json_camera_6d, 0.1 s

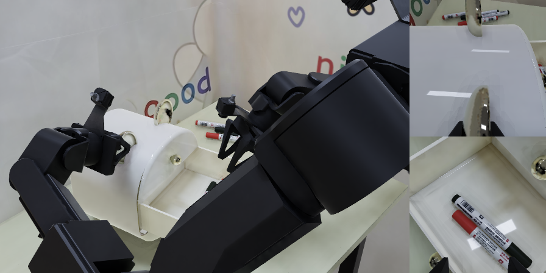R 45 46 995, -62 74 26, -37 -57 74, 40. L -156 20 973, 46 -1 89, 85 30 -44, 17. Camera 814, 0 -82 -57
{"right": {"position": [0.045, 0.046, 0.995], "rotation": [-0.696, -0.358, -0.622, -0.367, -0.567, 0.737], "gripper": 0.040}, "left": {"position": [-0.156, 0.020, 0.973], "rotation": [0.261, -0.953, -0.152, 0.847, 0.302, -0.437], "gripper": 0.017}}

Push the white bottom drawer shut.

{"right": {"position": [0.065, 0.071, 0.987], "rotation": [-0.686, -0.462, -0.562, -0.248, -0.577, 0.778], "gripper": 0.041}, "left": {"position": [-0.156, 0.020, 0.973], "rotation": [0.261, -0.953, -0.152, 0.847, 0.302, -0.437], "gripper": 0.006}}
